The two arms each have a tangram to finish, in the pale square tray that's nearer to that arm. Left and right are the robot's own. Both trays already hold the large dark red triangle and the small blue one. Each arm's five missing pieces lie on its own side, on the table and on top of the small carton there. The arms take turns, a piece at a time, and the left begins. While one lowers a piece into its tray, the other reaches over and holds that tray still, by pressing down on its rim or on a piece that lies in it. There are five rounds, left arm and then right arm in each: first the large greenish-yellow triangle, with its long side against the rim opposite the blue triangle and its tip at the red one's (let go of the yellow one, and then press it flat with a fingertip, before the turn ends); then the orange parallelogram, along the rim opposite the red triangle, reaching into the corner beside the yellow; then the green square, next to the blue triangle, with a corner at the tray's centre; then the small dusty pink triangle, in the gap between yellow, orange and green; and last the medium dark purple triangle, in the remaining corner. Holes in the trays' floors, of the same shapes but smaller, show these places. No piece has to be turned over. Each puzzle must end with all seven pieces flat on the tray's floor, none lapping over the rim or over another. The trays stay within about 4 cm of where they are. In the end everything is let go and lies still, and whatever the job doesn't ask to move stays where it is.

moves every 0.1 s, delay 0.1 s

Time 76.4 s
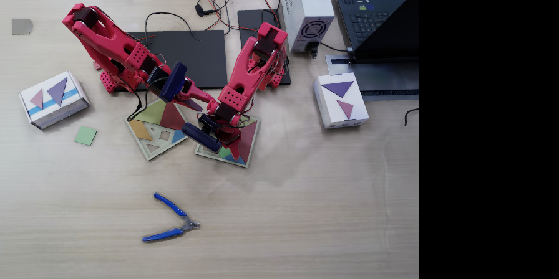C570 R498642322572562468440578515056 L511652306505600507453497588061

R472501480492505510500
R475502483494505509500
R474503486494505510500 L499496504500501500500
R469503483493505513500 L497491508499504500500
R476503488496504510500 L497493507500503500500
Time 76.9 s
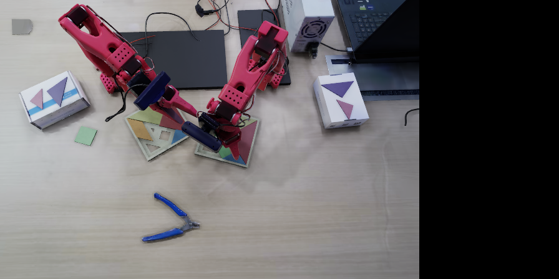C570 R486641313559566453430570510056 L510650306504600505454498589061

R475503490497504511500 L493495512498507501500
R467504488496505515500 L487494516495511504500
R476504491498504511500 L490497513496508503500
R476502493499504511500 L492499516497508503500
R468501490499505515500 L488498522495513505500
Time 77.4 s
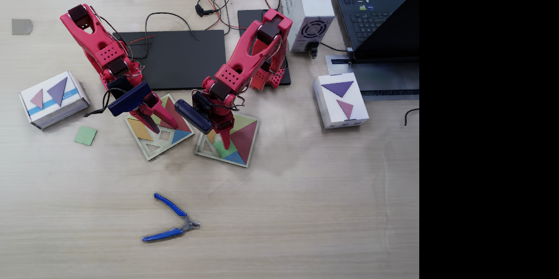C570 R473642307542572445418556512056 L505647312500600499466501594061

R478499492499504510500 L492500516497510503500
R477502496502503511500 L495501516497509503500
R468505496505503516500 L492500523496513505500
R477503497503503510500 L494501517498509503500
R477503499505503510500 L496502517498509504500
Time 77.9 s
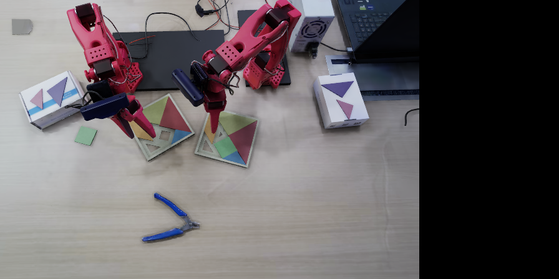C570 R459643303520580444408536519056 L500646321490599492486507599061

R467505500509503514500 L494502523496513507500
R464505501512503514500 L496503527497515507500
R464506503514502513500 L498503526497515507500
R465507506517502510500 L499503525498514507500
R466507507518502507500 L500504523498513506500
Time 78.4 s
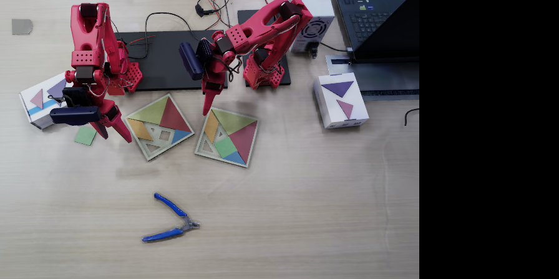C570 R443645304499591459404511526056 L497646332475596489507513599061

R467508509518500504500 L501504518499511505500
R468508510518500502500 L502504515499509504500
R472509510517500499500 L502503511500506503500
R477509509515500497500 L502503507500504501500
R484507508510500497500 L501502504
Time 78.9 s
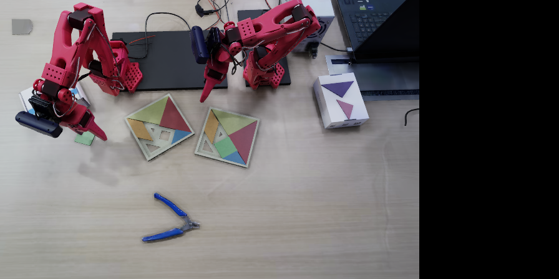C570 R428649308495599488404499528056 L497646340466594492521516596061

R488507505507499497500 L501502502
R490509505506499497500
R491509504505500498500
R493507503503500498500
R497507502
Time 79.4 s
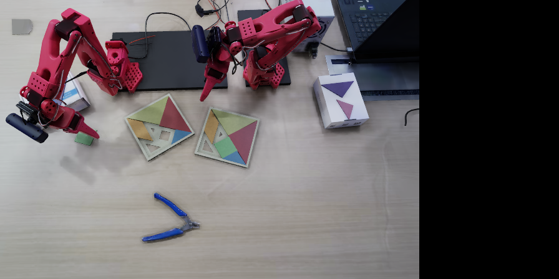C570 R422653310500600499404500527056 L498647340466594492522516596061

R499508503502500499500
R501509504503500498500
R501509505503500498500
R501507504
R501505505
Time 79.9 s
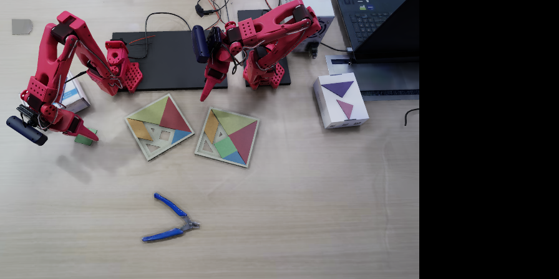C570 R421655310499600499404500527056 L498647341466594492522516596061

R501504504
R502503504
R501503503
R501503503
R501502503
R501502503
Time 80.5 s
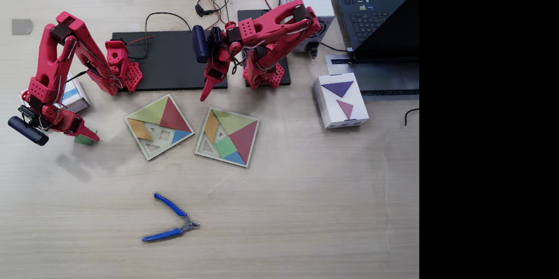C570 R422656310500600500404500527056 L498647341466594492522516596061

R500501502
hold
hold
hold
R499499499499500501478
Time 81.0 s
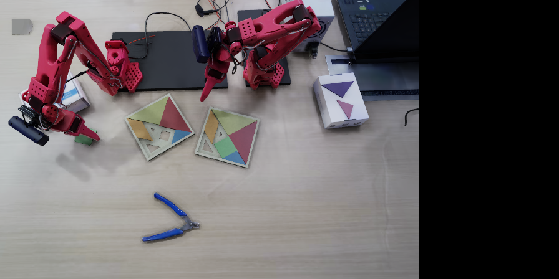C570 R422656310500600500404500527056 L498647341466594492522516596061

R497498497498500501478
R498498497498500501485
R499499498
R499499498
R499499498
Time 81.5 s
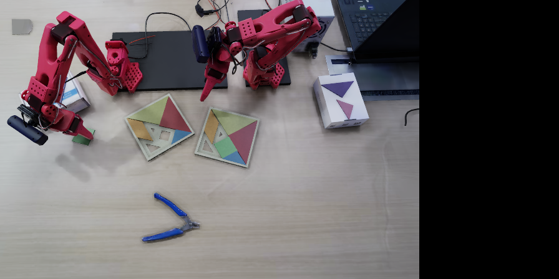C570 R421655310499600499404500527039 L498647341466594492522516596061

R499499498499500501506
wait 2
R503493497500500500500 L493499498500500501480
R507486495501501500500 L485498496500499501480
R518483491 L475499493500499501487
R525481484 L467499492
R520486487 L475499494
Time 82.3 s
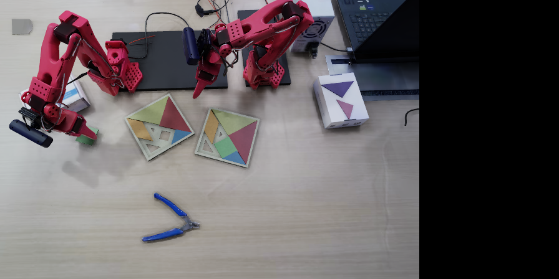C570 R426652309501600502404500528039 L491648339466594493523516596042

R522490489498498501500 L475499493500499502500
R530491489 L471501492
R532491490 L470501492
R532493494 L475502493
R535495497500498500500 L480504494500498501500
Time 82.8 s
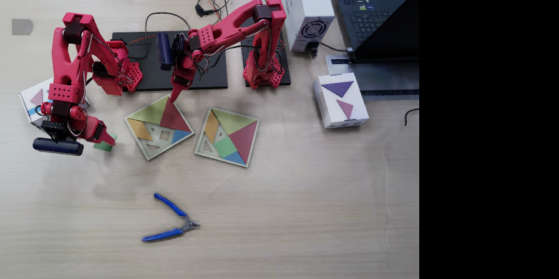C570 R442648303500600502404500527039 L476649337465593493522516596042

R534496499 L484505494
R533497502 L491507495
R534498506500499500500 L497509496
R532499507 L499510497
R529502509500498500500 L503508498501499497500
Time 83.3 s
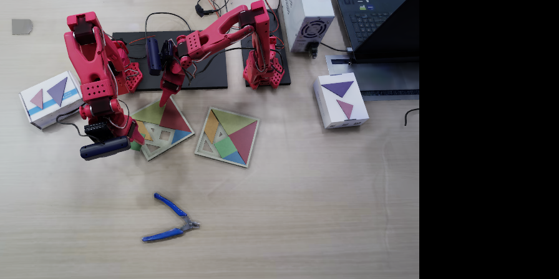C570 R457647304500600500403500526039 L471652336463593492521516596042

R526504510 L506507499501499495500
R522505510501498501500 L506506499501499496500
R514503507 L505504498501499497500
R510505506 L504503498
R509507505 L503503498
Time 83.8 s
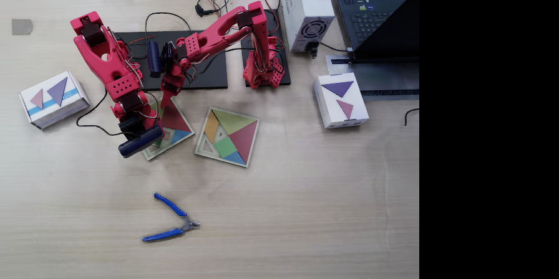C570 R468648308499600501403499524039 L472653336465593493522516596042

R508507506 L503503498
R506506506 L503503498
R505504505 L503503498
R503505503 L503503498
R501507502 L503503499
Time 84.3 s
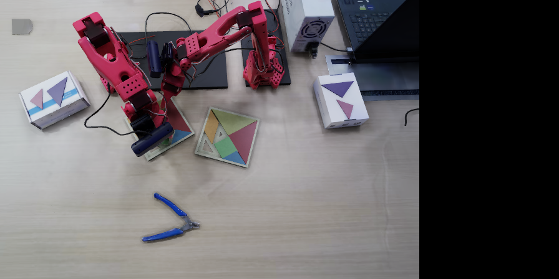C570 R471651309499600500403499524039 L472653336465594493522516596042

R500508503 L502502499
R500505503 L502502499
R501502502 L502502499
L501501500
L501501500
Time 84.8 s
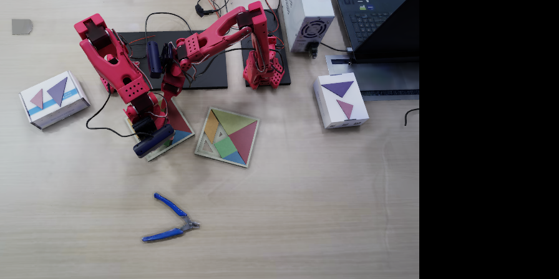C570 R471654309499600500403499524039 L472653335466594493521515596042

hold
hold
hold
hold
hold
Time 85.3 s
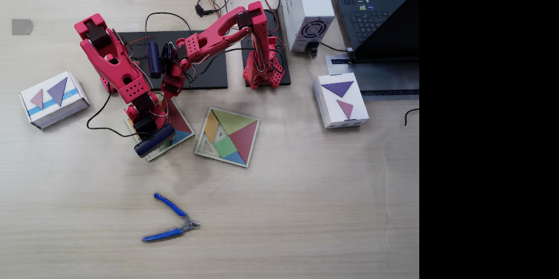C570 R471654310499600500403499524039 L472653335466594493521515597042

R498499501500499500520
R497498501501499500520
R499494498500499500515
R502489495498499499500
R505492488
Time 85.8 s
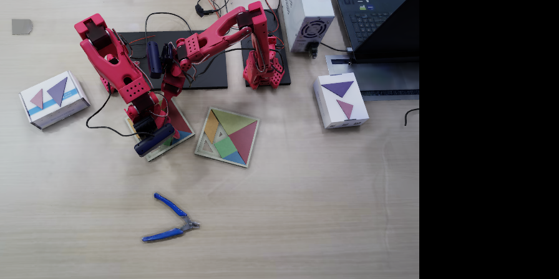C570 R470653311497600503403496523058 L472653335466594493521515597042

R508497481498500499500
R508500480
R508498479
R504501486
R501505495
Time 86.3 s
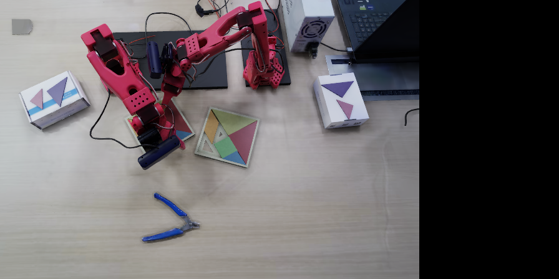C570 R474652303498600501403498523058 L472653335466594493521515597042

R499508499
R499509498
R500505500
R502500501499501500500
R503498503
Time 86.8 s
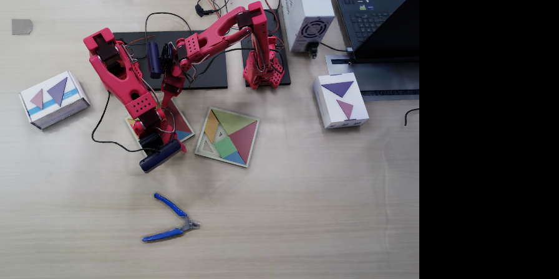C570 R475655302499600500403499524058 L472653335466594493521515597042

R503499505
R505499505
R505499504
R503500504
R501500504
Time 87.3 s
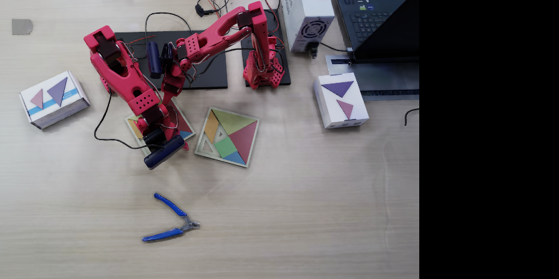C570 R476655304499600499403500525058 L472653335466594493521515597042

R499500498501499501500
R497499494
R498494494500499500500
R500489496
R496490507
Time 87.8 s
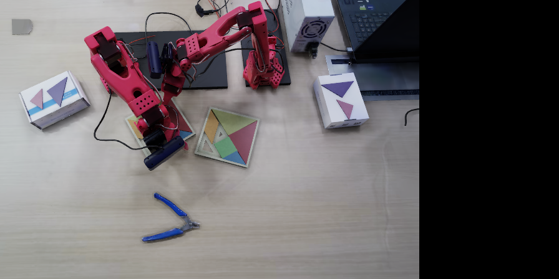C570 R476654304498600502403497524058 L472653335466594493521515597042

R491495518
R487500524
R487501524
R492503514
R497505504
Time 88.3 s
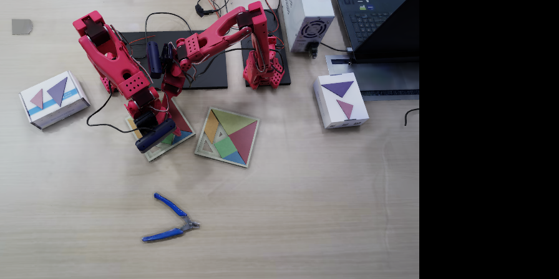C570 R470653313498600501403498523058 L472653335466594493521515597042

R500506499
R500508500
R502504499
R503500499
R505498498
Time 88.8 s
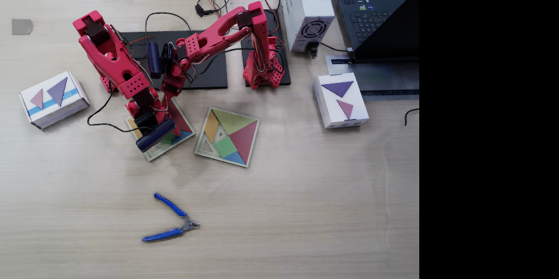C570 R471655313499600501403499523058 L472653335466594493521515597042

R507498497
R508499497
R507499497
R505499498
R503499498
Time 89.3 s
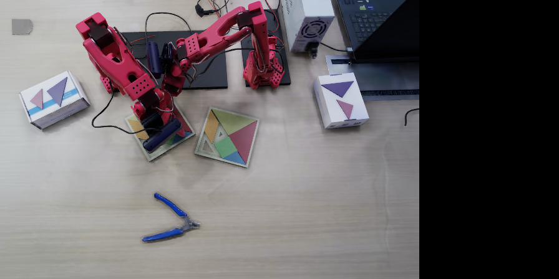C570 R473655312499600500403499523058 L472653335466594493521515597042

R499499499 L498494501500501501500
R497498499 L498489501500501502500
R497498499 L496486501499501503500
R497498499 L494485501499501505500
R496499499 L491484501499501506500
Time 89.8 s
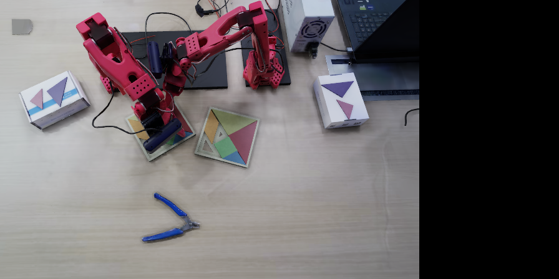C570 R473655312499600500403499524058 L474653336471595494522513597042

R497499499 L491484501499501506500
R499496499 L491487501499501506500
R500493498 L491488501499501507500
R501491497 L492489501499501506500
R501494498 L492489501499501506500
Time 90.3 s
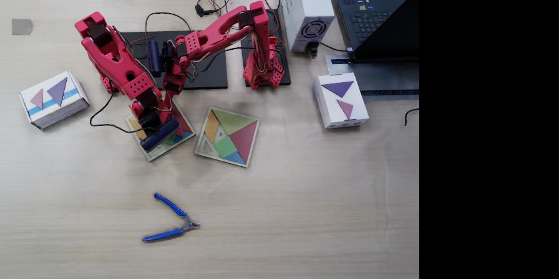C570 R472654313497600502403497524058 L474652336471596494522513597042

R501496497 L492490501499501506500
R501497497 L492490501499501506500
R501497498 L495493500499501504500
R500498498 L497495500
R500498498 L498497500
